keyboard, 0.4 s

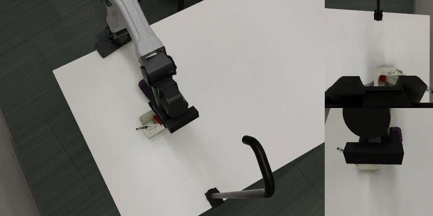R 17 930 267, 19 92 -33, -85 -2 -53, 32. Camera 1041, 1 96 29, 100 -1 0

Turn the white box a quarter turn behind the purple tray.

-
